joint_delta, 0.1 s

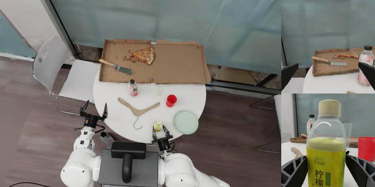R joints -117 -37 43 -102 6 -46 -42, 285 -156 77, 94 33 8, 33 -95 0, 62. L joints 133 -92 -106 -134 -9 3 -20, 369 243 224, 99 -12 -3, -12 -99 -3, 108. Camera -9 -35 1226, 42 1 -91, 5 -100 2

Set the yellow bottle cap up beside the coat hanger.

R500498498505499500502479
